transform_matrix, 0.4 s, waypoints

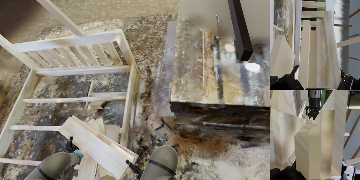R 343 328 -400, 75 66 4, -9 4 100, 74. L 591 756 -397, 98 -15 10, -9 4 100, 74. Camera 13 11 861, 58 13 -80, -10 -97 -23
right matrix: -0.658 -0.089 0.747 0.343 0.747 0.044 0.663 0.328 -0.092 0.995 0.038 -0.400; gripper: 0.074
left matrix: 0.150 -0.090 0.985 0.591 0.988 0.040 -0.147 0.756 -0.026 0.995 0.095 -0.397; gripper: 0.074

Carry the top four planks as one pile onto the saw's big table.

right matrix: -0.543 -0.078 0.836 0.328 0.836 0.042 0.546 0.261 -0.077 0.996 0.042 -0.283; gripper: 0.035
left matrix: 0.295 -0.077 0.953 0.635 0.955 0.038 -0.293 0.649 -0.013 0.996 0.084 -0.278; gripper: 0.034
